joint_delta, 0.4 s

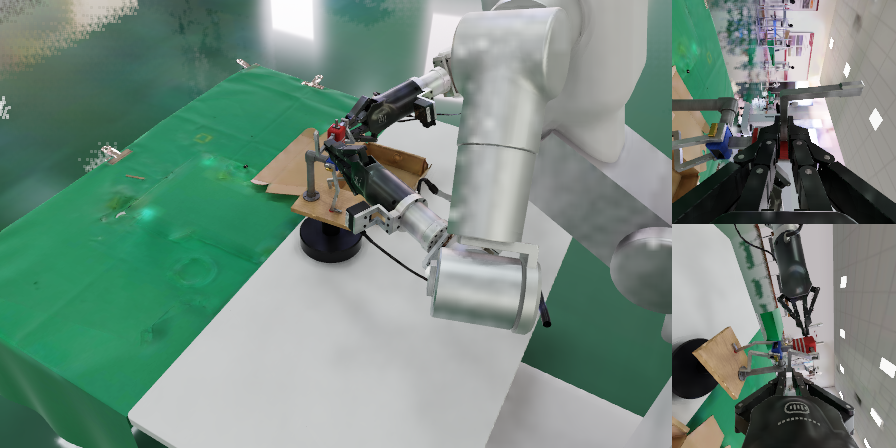R joints 27 32 -109 53 133 -73 -110, 395 -51 264, 40 91 -12, 22 3 97, 11. L joints -1 -39 154 -94 120 58 43, 347 47 318, 91 -41 2, -2 1 100, 7. Camera -159 901 1033, 37 -63 -68, -86 -50 0

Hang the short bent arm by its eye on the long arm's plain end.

R497496499509497508503489 L500500500500500500500493
